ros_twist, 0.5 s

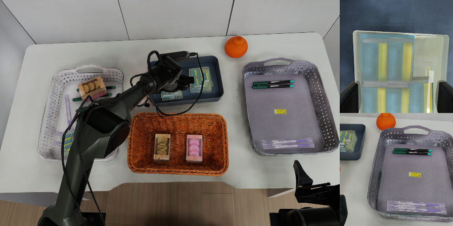R 113 -302 281, 88 2 -48, 4 -100 3, 100. L 459 34 33, 27 2 -96, 9 -100 1, 64. Camera -2 1 864, 40 4 -92, -3 -100 -6

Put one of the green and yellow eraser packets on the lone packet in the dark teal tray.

right_twist: {linear: {x: 0.000, y: 0.000, z: 0.000}, angular: {x: 0.00, y: 0.00, z: 0.00}}
right_gripper: {position: 0.100}
left_twist: {linear: {x: -0.002, y: -0.001, z: -0.001}, angular: {x: 0.00, y: 0.00, z: 0.00}}
left_gripper: {position: 0.055}
